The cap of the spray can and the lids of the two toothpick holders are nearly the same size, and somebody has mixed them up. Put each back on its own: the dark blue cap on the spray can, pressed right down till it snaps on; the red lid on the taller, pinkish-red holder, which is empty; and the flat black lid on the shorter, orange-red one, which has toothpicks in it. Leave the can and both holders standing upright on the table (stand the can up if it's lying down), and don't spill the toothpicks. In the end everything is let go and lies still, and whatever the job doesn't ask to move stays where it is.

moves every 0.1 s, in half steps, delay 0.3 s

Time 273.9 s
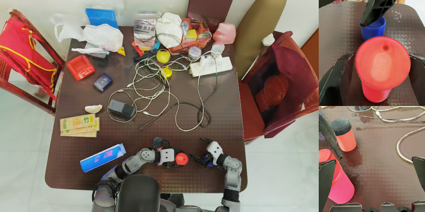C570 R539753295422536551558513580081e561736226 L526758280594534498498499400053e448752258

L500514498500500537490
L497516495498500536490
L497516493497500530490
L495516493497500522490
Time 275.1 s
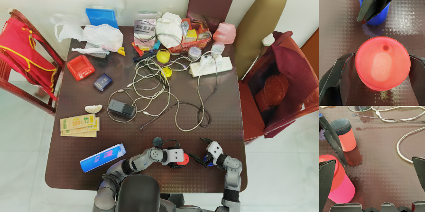C570 R539753295422536551558513580081e561736226 L527761280581558499499500400053e454747266

L498510502
L498510502
L498508502
L500506502
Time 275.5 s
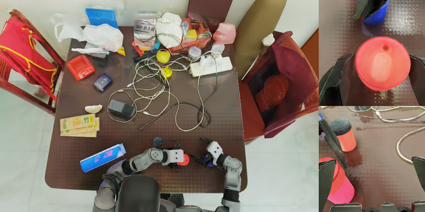C570 R539753295422536551558513580081e561736226 L527762280582558498498500400053e454747265

L499504504
L499502504
L500502502
hold
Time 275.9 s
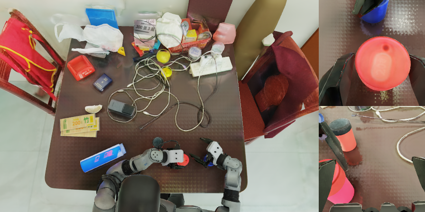C570 R539753295422536551558513580081e561736226 L527763280581558498498499400053e454747265

L500502502500500500517
L500500502500500500517
L500500500500500500515
hold
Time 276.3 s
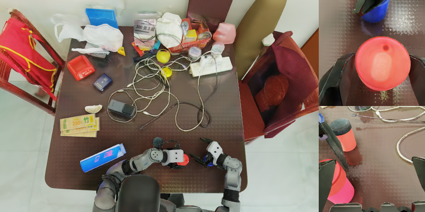C570 R539753295422536551558513580081e561736226 L527763280581558499499499400054e454747265

hold
hold
hold
L492490500500500500513
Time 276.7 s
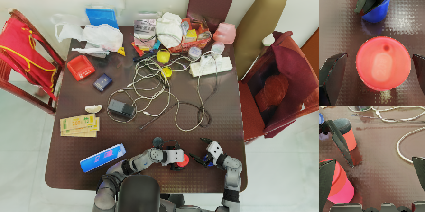C570 R539753295422536551558513580081e561736226 L527763280581558499499499400069e454747265

L484482500500500500513
L477472501500500498507
L478470497
L484476496
L484476496
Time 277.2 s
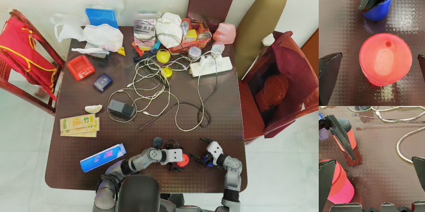C570 R539753295422536551558513580081e561736226 L525762281581559500500500400080e453747265

L480476498
L478472499
L478472499
L478472499
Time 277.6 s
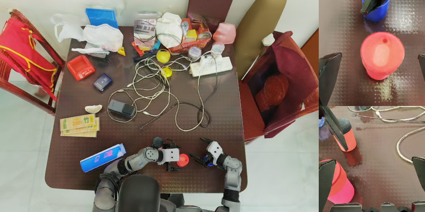C570 R539753295422536551558513580081e561736226 L522758281581558500500500400080e451746266

L476472499
L482478498
L482478498
L480478500
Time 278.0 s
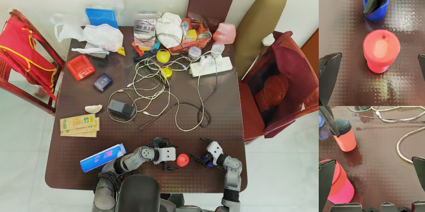C570 R539753295422536551558513580081e561736226 L518753281581558500500500400080e449745268

L475474501
L476474499
L482480498e483482513
L490488500e486486509
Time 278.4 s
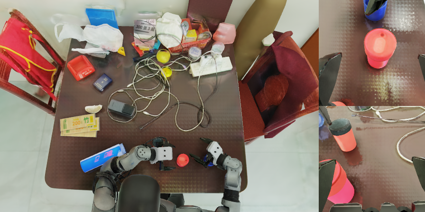C570 R539753295422536551558513580081e561736226 L515750281582558500499500400080e448743269

L497494497
L502496498
hold
hold
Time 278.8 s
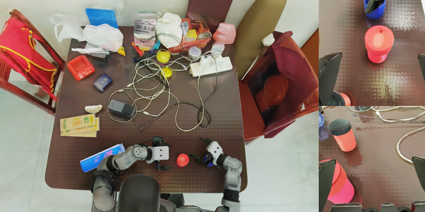C570 R539753295422536551558513580081e561736226 L512747281581558499499500400080e445741270

hold
L495502505498500502500e496498501
L480512514497496505500e484494500
L455524527495492513500e466490498
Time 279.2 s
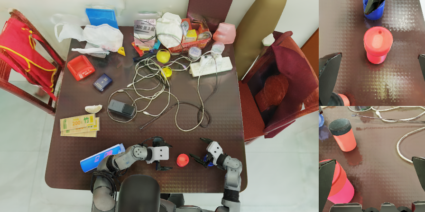C570 R539753295422536551558513580081e561736226 L512747281581558499499500400080e445741270

L428536537493486521500e448486494
L405544540490484526500e437480490
L383546546487480532500e426474483
L368542542486476534500e423466477
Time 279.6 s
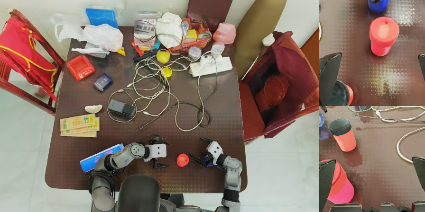C570 R539753295422536551558513580081e561736226 L507749284578562500502498400080e441739270

L357536534484474535500e423460470
L352526522484474535500e426454465
L353514514484474533500e433450462
L359504505485476531500e443450461
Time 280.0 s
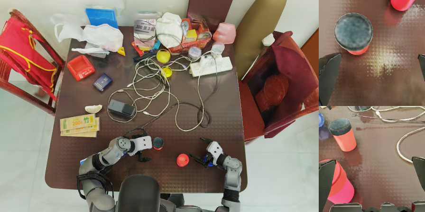C570 R539753295422536551558513580081e561736226 L486757291564576504516492402080e428734267

L373496498486478528500e453452461
L393492494488480524500e465456465
L418490492490482518500e476464472
L446494492493488513500e486478482
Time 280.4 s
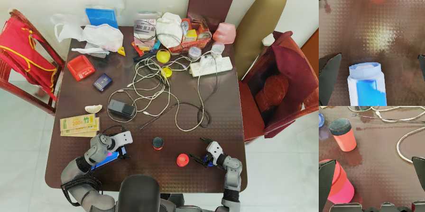C570 R539753295422536551558513580081e561736226 L458758293545589504534487407080e416725260

L472498496496494507500e492490490
L486500499
L489500502
L489500504
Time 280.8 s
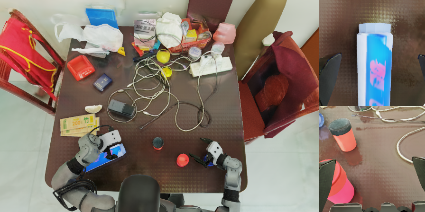C570 R539753295422536551558513580081e561736226 L449757291538593503541486410080e413720256

L489500504
L491498504
L494500501
hold
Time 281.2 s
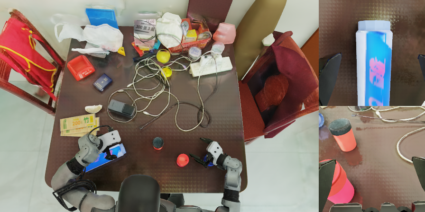C570 R539753295422536551558513580081e561736226 L448757291537593502541486410080e412720256

hold
hold
hold
hold
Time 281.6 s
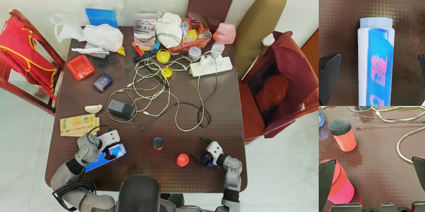C570 R539753295422536551558513580081e561736226 L448757291536593502542486410080e412719256

L493510496
L487518493
L485524493
L487522493
L487522493
L491516494
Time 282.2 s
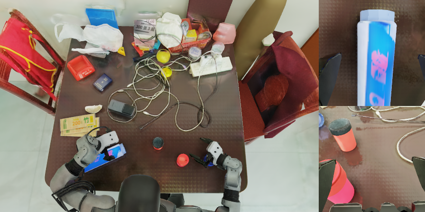C570 R539753295422536551558513580081e561736226 L445760290536593502543485411080e411720254

L497518495
L501524496
L503530497
L507532497
